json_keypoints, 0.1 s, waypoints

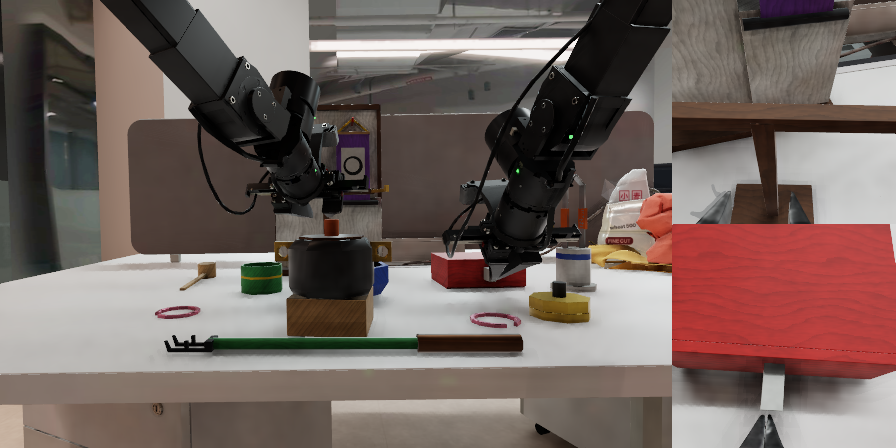R 551 -215 29, 70 5 -71, 7 -100 0, 0. L 607 29 117, 88 -20 -42, -22 -98 0, 28. Camera -32 -14 118, 100 3 -3, 3 -100 -2
{"right": {"points": [467.3, -220.5, 114.0, 550.8, -205.0, 28.6, 552.1, -224.9, 28.6]}, "left": {"points": [500.9, 53.0, 168.0, 601.8, 6.0, 117.2, 612.2, 52.9, 117.2]}}

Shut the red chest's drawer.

{"right": {"points": [455.5, -221.7, 113.8, 538.6, -206.6, 27.9, 539.9, -226.5, 28.1]}, "left": {"points": [511.9, 51.0, 162.4, 612.4, 2.6, 112.1, 623.4, 49.7, 111.8]}}
